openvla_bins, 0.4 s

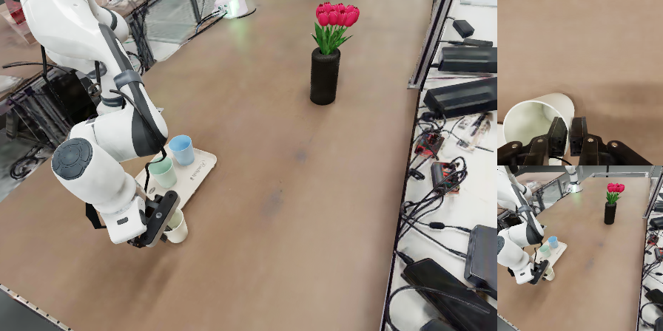R -221 177 772, 18 53 83, -38 81 -44, 4. Camera 735, -12 -65 -75

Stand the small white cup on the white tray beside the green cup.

119 101 103 128 128 128 1
